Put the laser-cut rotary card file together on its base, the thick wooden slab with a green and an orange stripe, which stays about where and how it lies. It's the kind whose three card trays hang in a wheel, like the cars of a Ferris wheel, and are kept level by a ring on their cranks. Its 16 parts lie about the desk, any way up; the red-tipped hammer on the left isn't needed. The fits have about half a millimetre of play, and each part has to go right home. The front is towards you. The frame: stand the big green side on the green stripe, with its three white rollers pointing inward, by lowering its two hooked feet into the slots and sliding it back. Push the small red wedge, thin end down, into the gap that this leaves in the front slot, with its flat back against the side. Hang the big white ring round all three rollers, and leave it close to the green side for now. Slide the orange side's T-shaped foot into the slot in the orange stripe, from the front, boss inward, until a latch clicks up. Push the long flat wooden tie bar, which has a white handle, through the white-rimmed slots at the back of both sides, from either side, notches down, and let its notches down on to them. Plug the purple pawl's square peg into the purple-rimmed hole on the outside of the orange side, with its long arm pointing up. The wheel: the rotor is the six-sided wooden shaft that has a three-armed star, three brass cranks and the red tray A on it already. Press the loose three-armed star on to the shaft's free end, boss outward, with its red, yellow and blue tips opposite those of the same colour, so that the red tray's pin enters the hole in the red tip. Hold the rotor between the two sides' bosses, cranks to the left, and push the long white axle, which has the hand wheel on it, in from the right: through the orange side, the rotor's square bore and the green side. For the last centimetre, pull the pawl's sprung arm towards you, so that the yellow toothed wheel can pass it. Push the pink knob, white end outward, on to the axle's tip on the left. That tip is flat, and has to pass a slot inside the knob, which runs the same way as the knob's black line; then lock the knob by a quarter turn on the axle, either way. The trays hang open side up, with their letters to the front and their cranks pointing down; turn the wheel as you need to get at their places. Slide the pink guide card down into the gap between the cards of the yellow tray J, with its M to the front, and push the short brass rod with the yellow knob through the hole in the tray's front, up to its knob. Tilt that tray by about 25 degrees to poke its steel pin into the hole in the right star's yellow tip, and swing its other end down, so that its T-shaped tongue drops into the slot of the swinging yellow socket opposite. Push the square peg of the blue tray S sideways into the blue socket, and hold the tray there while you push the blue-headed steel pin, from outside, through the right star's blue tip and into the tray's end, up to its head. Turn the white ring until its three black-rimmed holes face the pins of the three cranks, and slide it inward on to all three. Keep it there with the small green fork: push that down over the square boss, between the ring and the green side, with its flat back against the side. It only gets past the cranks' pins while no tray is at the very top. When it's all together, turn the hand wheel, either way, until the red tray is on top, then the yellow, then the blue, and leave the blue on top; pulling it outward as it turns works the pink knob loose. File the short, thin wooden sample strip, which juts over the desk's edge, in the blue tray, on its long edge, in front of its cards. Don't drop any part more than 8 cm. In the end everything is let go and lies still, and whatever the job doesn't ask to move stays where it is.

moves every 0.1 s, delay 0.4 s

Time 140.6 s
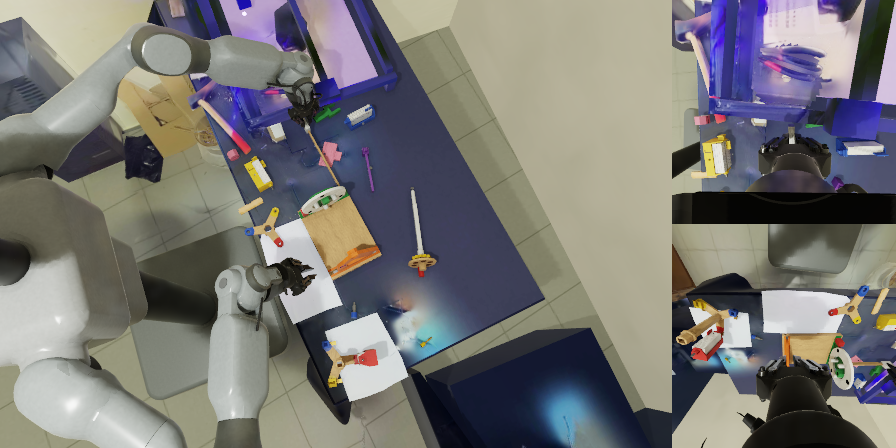C576 R491795288544587522454501589018e465701184 L482826410501600501589499546014e411698390

L500500497
L500501497
L500501498
L500501498
